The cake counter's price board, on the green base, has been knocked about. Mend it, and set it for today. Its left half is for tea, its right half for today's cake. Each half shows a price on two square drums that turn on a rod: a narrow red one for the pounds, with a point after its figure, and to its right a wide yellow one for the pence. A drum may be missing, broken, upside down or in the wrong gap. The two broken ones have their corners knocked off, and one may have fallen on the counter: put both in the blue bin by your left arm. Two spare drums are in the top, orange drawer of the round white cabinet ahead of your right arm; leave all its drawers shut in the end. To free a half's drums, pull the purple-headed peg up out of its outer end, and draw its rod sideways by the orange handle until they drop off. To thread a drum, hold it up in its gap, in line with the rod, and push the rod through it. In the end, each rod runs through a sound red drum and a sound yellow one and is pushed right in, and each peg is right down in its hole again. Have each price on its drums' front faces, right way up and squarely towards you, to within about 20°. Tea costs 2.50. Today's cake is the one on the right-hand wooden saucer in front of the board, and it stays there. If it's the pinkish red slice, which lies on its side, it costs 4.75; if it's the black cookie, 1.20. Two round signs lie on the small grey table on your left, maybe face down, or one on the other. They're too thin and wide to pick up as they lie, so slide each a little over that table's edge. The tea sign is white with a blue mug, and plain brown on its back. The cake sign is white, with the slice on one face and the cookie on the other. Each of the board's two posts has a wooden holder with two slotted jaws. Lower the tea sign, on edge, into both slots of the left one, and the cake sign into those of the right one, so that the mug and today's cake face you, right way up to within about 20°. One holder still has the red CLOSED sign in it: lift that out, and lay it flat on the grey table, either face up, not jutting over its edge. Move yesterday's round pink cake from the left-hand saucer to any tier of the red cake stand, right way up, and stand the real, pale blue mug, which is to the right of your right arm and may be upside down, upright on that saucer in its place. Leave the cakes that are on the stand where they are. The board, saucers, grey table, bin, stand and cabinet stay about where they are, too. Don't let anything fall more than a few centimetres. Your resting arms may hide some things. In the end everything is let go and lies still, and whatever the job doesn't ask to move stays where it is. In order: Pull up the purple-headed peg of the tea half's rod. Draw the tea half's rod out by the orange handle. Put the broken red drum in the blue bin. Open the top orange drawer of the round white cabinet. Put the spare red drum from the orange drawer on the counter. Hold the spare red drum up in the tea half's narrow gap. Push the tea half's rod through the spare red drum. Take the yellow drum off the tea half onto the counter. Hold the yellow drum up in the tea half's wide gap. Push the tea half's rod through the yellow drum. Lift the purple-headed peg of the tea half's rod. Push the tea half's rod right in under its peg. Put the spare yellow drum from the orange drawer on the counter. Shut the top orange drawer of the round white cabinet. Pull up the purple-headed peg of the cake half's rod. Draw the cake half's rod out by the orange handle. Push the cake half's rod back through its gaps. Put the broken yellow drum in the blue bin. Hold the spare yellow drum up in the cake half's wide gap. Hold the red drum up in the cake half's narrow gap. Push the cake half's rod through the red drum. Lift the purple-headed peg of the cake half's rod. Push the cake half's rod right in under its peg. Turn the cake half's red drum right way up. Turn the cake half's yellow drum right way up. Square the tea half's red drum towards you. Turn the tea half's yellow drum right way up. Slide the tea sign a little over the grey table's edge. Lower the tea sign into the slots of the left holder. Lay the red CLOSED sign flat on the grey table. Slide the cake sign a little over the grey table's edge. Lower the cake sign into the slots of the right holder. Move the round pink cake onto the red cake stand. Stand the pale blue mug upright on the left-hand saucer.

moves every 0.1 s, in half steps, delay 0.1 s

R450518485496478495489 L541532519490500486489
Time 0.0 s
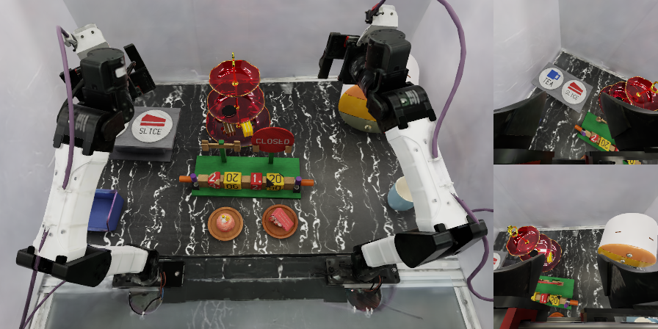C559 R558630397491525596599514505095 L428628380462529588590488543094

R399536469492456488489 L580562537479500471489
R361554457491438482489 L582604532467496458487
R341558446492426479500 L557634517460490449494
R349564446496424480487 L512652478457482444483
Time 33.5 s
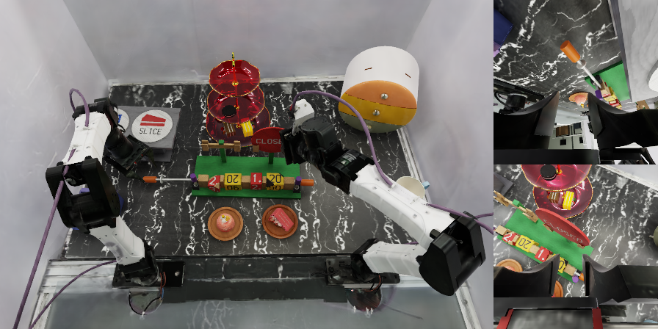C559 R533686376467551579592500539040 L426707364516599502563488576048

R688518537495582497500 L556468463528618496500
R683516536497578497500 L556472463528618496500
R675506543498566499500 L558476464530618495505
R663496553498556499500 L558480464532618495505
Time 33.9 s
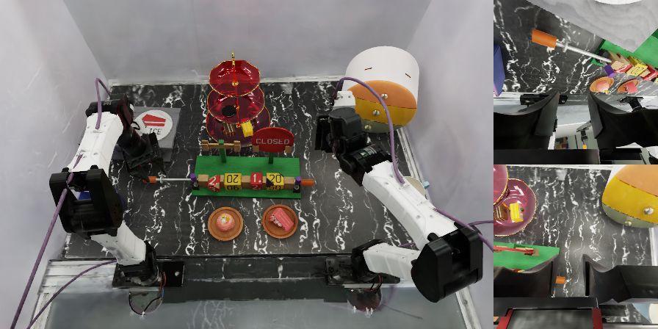C559 R565687385506552585600499494040 L436702359521598504595479524049

R651482569498540499500 L559484466532618495507
R638464581501528498500 L559492466531618493500
R628456588502516499500 L561498468531616493500
R620454590501508498500 L562502470531616493500
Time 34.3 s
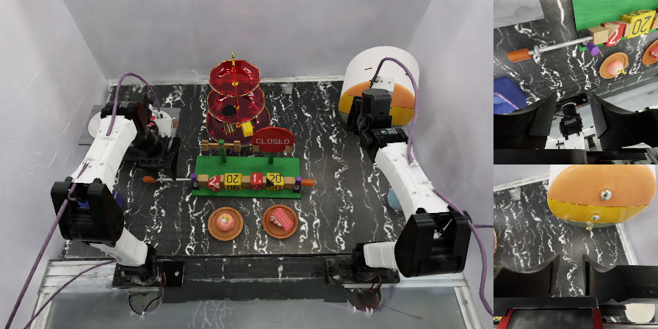C559 R591683397526553581595500470040 L445699355527596505591476467056

R576468561 L565500473535616492500
R531488528498494499500 L567500474536616489500
R496502499498490499500 L569500478538614489508
R486502496498490499500 L570502482540612486508
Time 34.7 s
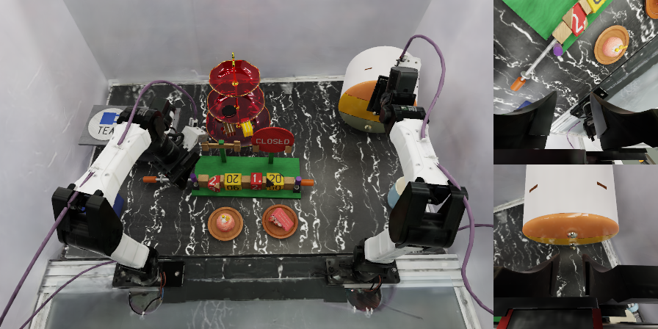C559 R602679405529552580594500466040 L455699350532595500559480422058

R491500496499494498500 L568510499538604487506
R493500496 L567518510535596486500
R494500495 L563538536532580487500
R494500495 L560558556526568488500
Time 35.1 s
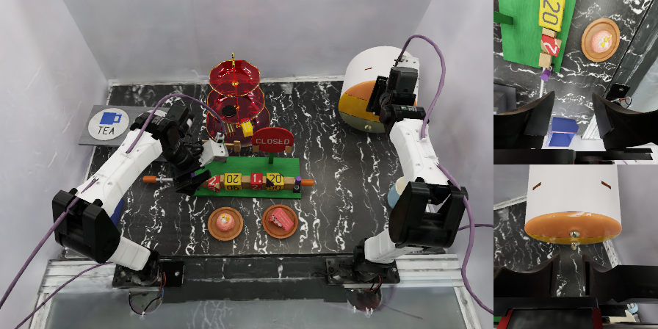C559 R602679405528552581595499468040 L464699350536593498517492402064

R494500495 L555588588519546493500
R496500495 L551608612513530494500
R498500494 L539582591510518493500
R500500494 L530542560514512492500
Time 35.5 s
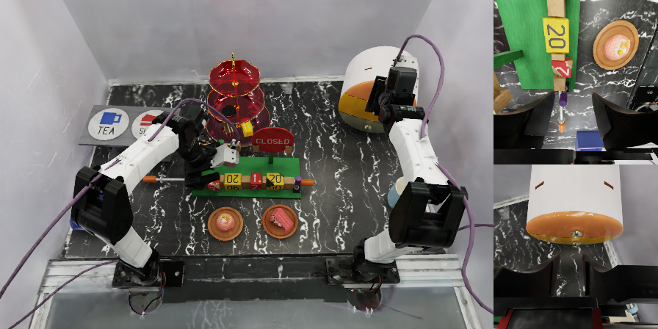C559 R601679406527552581595499469040 L469715360535593492500491400064

R500500494 L521500538518508489500
R501502496 L520486525518508489500
L516486518514506490500
R500504500 L515486515512506492500
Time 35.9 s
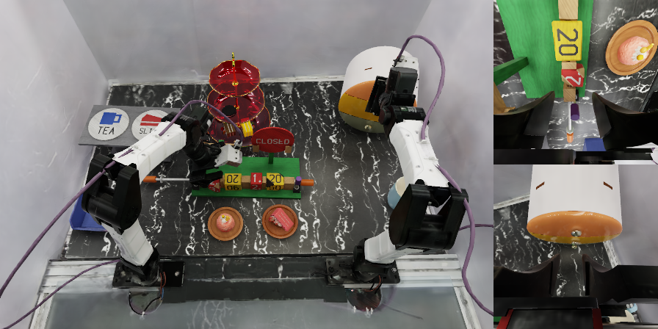C559 R601679405527552581595499469040 L470716364536593494498494400064

L512486511510504493500
L509488508507504496500
L505492503
hold
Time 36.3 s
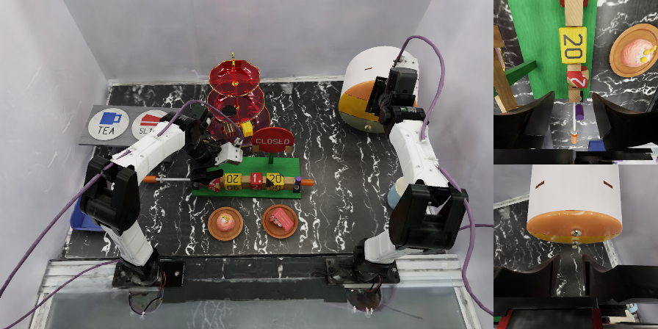C559 R601679405527552581595499469040 L472715365539592497496499400064

hold
hold
L511520495
L518536491500498500500
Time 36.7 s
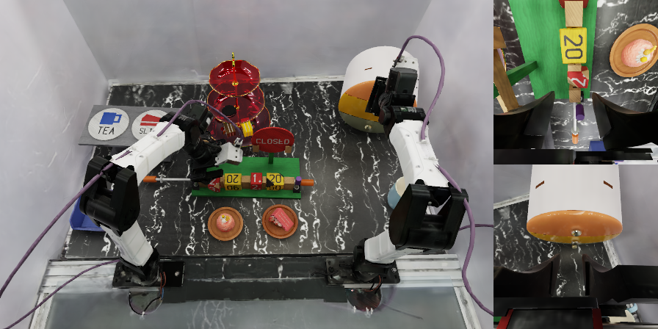C559 R601679405527552581595499469040 L472715366539592498496499400064

L516544489
L510554485494496502500
L503550489494494502500
L500548492495492504500
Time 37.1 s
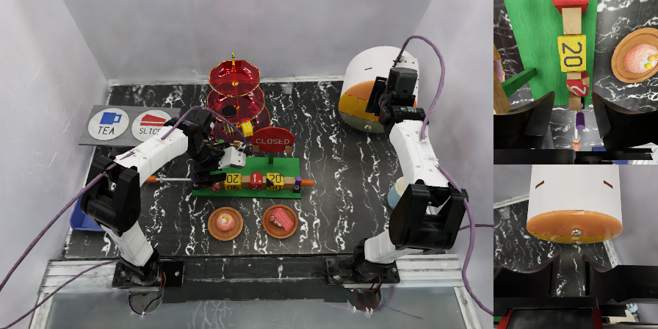C559 R601679405527552581595499469040 L474719366541591499494502400064

L499552488493494504500
L498550486491494505500
L497544488491494505500
L494544487491494505500
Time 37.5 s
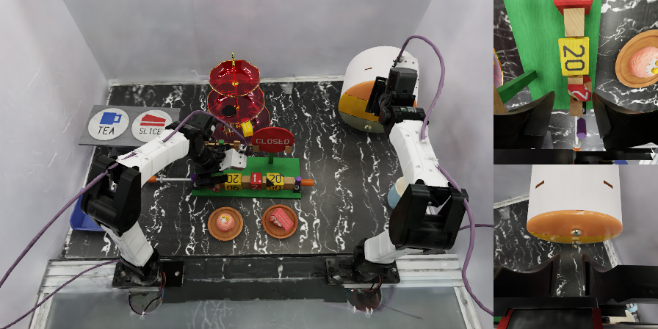C559 R601679405527552581595499469040 L475721366542591501495504400064

L492548486489494505500
L491554482488494508500
L491552484488494508500
L491548484488494508500
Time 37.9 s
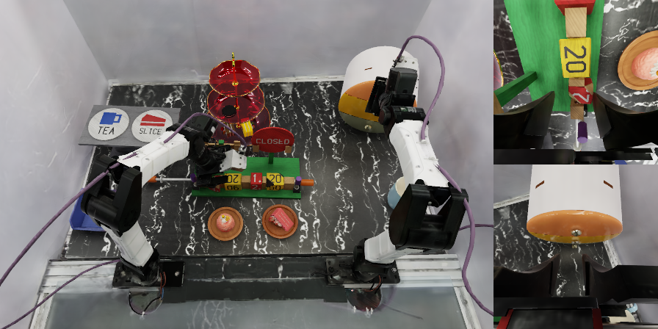C559 R601679405527552581595499469040 L475723366542591502495504400064

L491544482488494508500
L491540482488494508500
L491538482488494508500
L490538480488494508492
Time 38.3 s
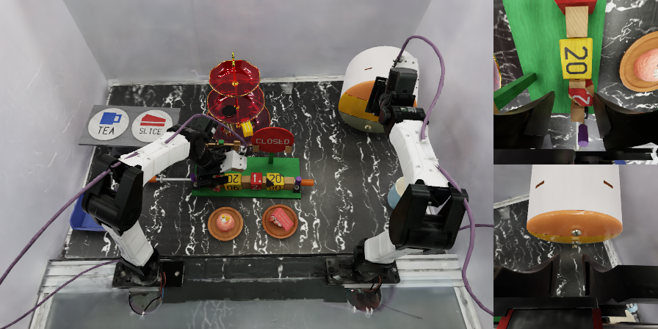C559 R601679405527552581595499469040 L475724366542591502495505400064

L490538480488494508492
L491534482488496508484
L493522490493496504484
L495506497497498503484
